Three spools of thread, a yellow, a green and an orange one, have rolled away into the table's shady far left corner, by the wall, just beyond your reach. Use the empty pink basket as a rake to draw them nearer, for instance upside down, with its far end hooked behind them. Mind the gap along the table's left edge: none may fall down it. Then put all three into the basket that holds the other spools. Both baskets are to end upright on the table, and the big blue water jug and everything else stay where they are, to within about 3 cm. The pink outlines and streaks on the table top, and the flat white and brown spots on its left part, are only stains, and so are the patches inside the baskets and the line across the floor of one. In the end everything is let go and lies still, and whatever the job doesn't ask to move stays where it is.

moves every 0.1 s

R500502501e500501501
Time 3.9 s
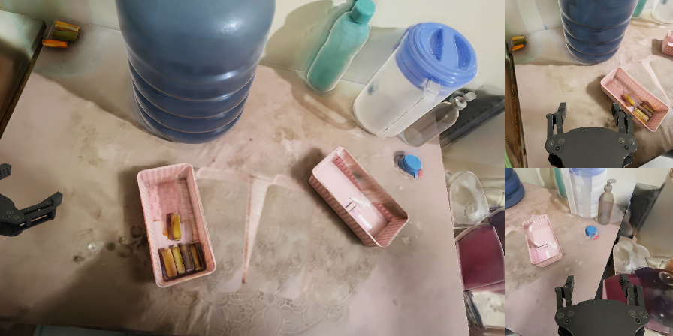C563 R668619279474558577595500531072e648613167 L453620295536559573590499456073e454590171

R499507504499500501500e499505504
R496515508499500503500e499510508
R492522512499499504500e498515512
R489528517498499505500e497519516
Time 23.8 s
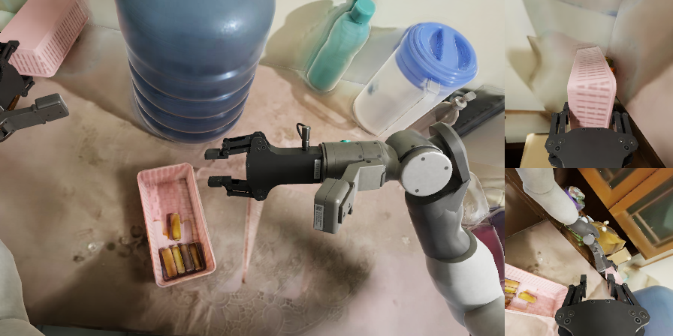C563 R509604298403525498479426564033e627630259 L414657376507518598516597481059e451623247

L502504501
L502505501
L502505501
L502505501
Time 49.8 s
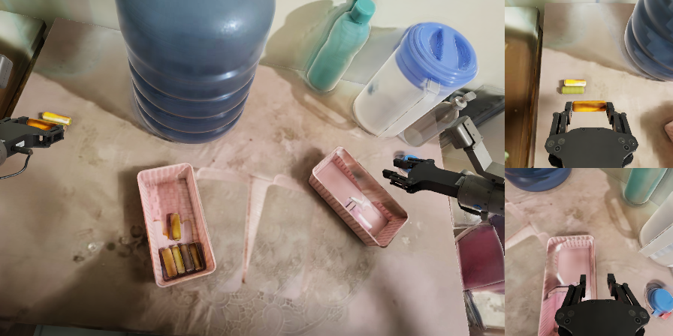C563 R609648328452571552574500568034e653634222 L435653334510571570599500486055e438609208

hold
hold
hold
L510498503501504500490e498498502
L538495509502515501490e493491506
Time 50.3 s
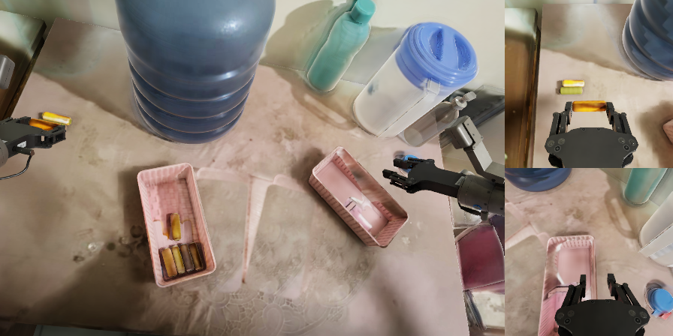C563 R609648328452571552574500568034e653634222 L438652335513570570598500482055e438608209

L575494512504529502490e488483513
L604498501503541502490e485477517
L618506479501548502490e484473520
L614512456498550502490e485471521
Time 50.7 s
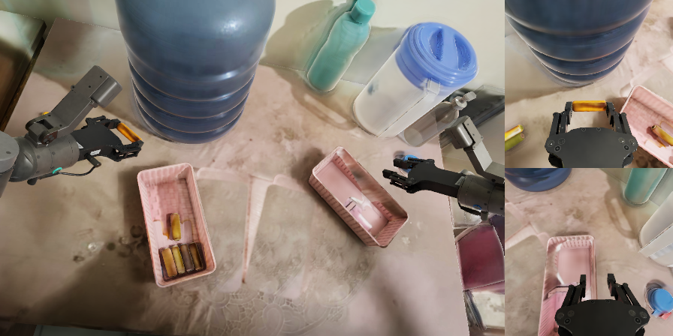C563 R609648328452571552574500568034e653634222 L479652331549568555572504431055e433600215

L596517438495547502490e488472520
L569516438494539501490e491477517
L539512455496524501490e495485511
L514505481498510501490e498493504
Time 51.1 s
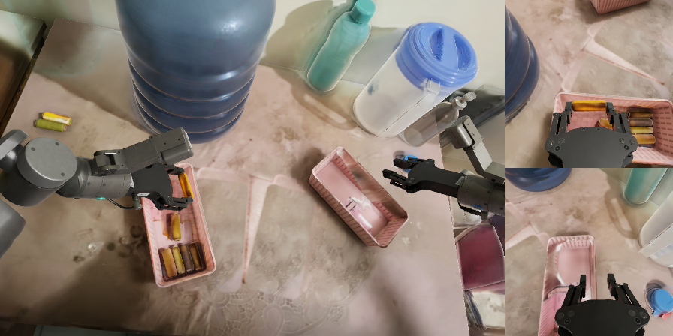C563 R609648328452571552574500568034e653634222 L503657310566571524534500406055e430592221

L503502495
hold
hold
hold
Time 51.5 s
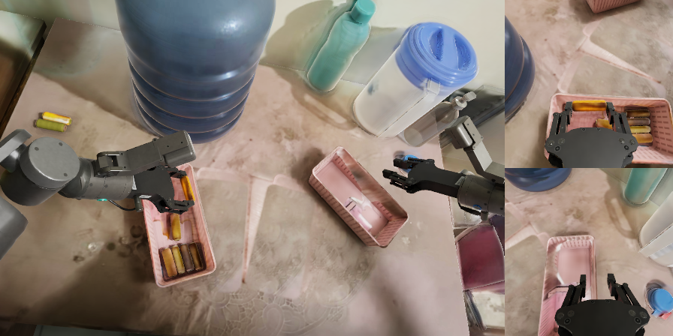C563 R609648328452571552574500568034e653634222 L503657309566571523533500405055e429591222

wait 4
L500505500
L500511500
L499514500
L499514500
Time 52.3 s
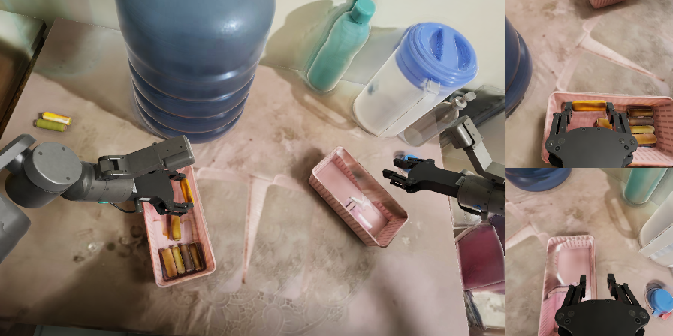C563 R609648328452571552574500568034e653634222 L503661309567571522532499405055e429591223

L500514501
L500514501
L499514501
L499513501
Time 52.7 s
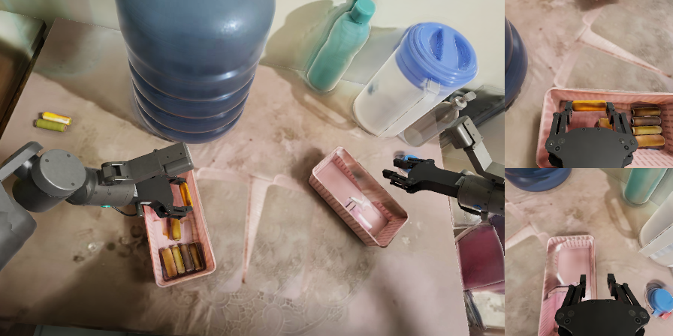C563 R609648328452571552574500568034e653634222 L503667309566572522532499405055e430593224

L500513501
L501513501
L501514501
L500514502
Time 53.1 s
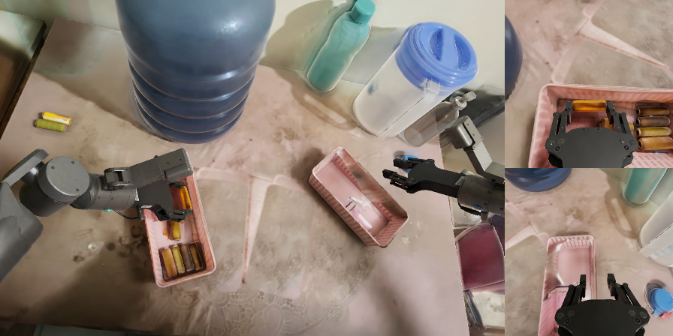C563 R609648328452571552574500568034e653634222 L503672309566572522532499405055e431596224

L500513502501499499490
L501511501
L501507500500499499514
L501502501500499500513
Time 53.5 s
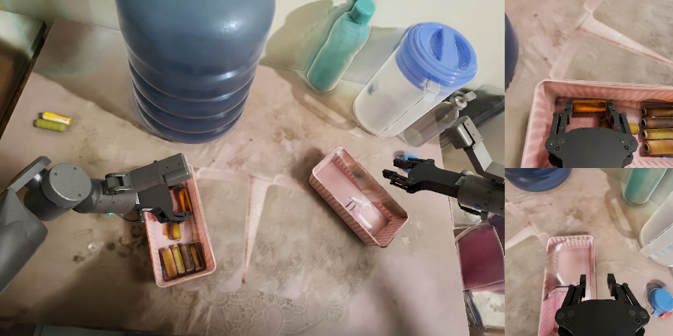C563 R609648328452571552574500568034e653634222 L503676309566571523533500406060e432599224

L500500501500500500511
hold
hold
hold
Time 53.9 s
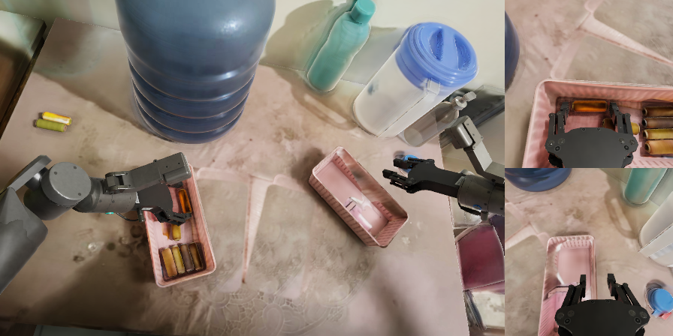C563 R609648328452571552574500568034e653634222 L503676310567571523533499406066e431598224

hold
L501489500
L501478500
L500467500
L499462500
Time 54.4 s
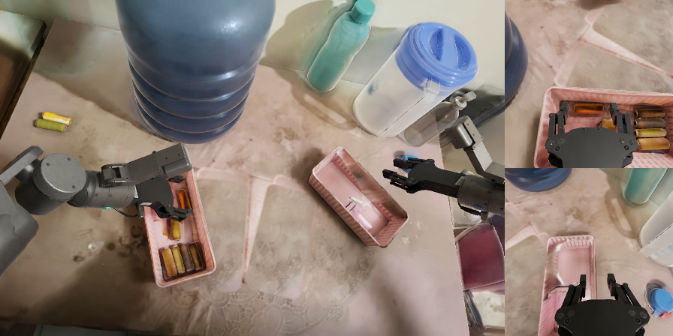C563 R609648328452571552574500568034e653634222 L503666310567571523534499406066e430593224

L499459499
L500458498
L501474499
L501490501
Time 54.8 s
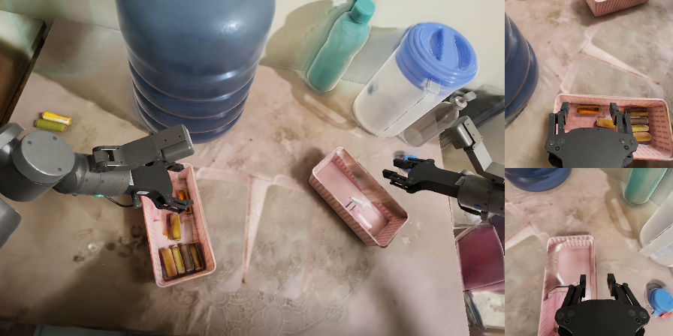C563 R609648328452571552574500568034e653634222 L503653310566571523533500406066e429590221

hold
hold
L485499515502493501500e502507496
L442499550505474502500e507522488
L385502579508452502500e515540482
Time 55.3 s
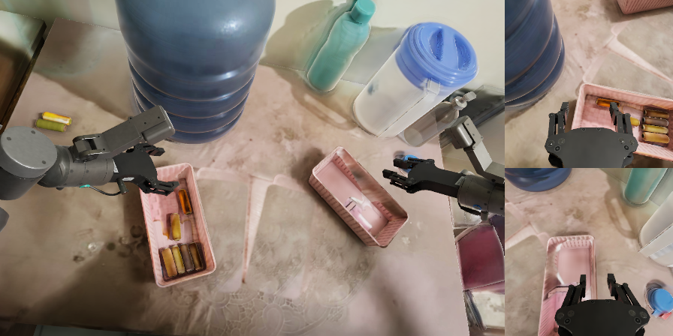C563 R609648328452571552574500568034e653634222 L487654323557571542555505417066e431595219

L344510573506438500500e523553482
L399508537503461498500e516534490
L407518512500464496500e519533495
L397532499496458495500e524538497
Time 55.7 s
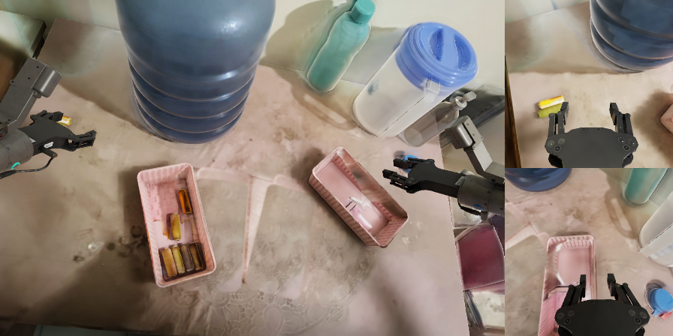C563 R609648328452571552574500568034e653634222 L441661339521570569594505467066e438610214

L415536489495465494500e521532499
L469514495499487496500e510514501
L493501500500497499500
L499498501
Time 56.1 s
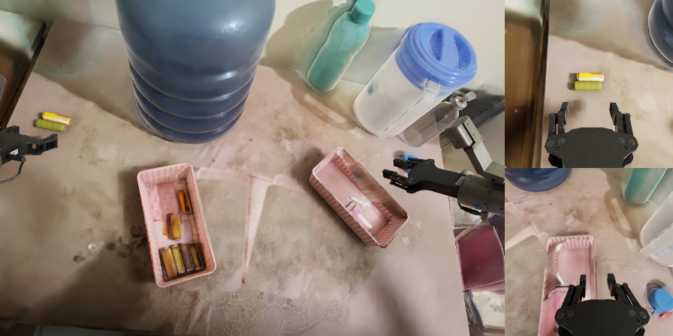C563 R609648328452571552574500568034e653634222 L426667337509571569599500487066e442617214

hold
hold
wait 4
L500504504500500500506
L501509508500500500506
